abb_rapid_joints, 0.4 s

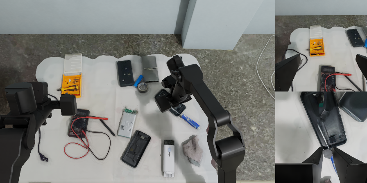R joints 18 126 110 -72 0 -8, 414 -153 83, 2 1 -100, 43 -90 0, 12. L joints 1 68 73 -44 0 1, 350 284 293, 77 1 -63, 0 -100 -1, 86. Camera 44 8 924, 45 0 -89, 0 -100 0
T_ROB_R: MoveAbsJ [17.6,126.4,109.8,-72.2,0.1,-8.4], vmax, fine, tool0;
T_ROB_R: g_MoveTo 12.3;
T_ROB_L: MoveAbsJ [0.6,68.5,72.8,-43.5,0.0,0.9], vmax, fine, tool0;
T_ROB_L: g_MoveTo 85.8;

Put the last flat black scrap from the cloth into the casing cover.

T_ROB_R: MoveAbsJ [17.6,128.5,110.8,-71.2,0.1,-8.8], vmax, fine, tool0;
T_ROB_R: g_MoveTo 0.0;
T_ROB_L: g_MoveTo 86.0;
